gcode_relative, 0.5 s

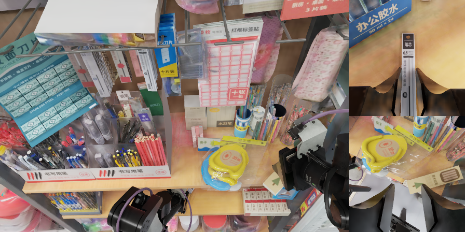R 196 -166 462, 76 43 -49, 49 -87 0, 42. L 288 101 22, 81 -47 -35, -50 -86 1, 21. Camera -128 10 1065, 61 13 -78, 8 -99 -10

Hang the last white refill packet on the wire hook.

T1 G91 G1 X0.2 Y0.0 Z0.0
T2 G91 G1 X1.7 Y-0.3 Z10.3 A-0.4 B-1.6 C0.0 S10.5
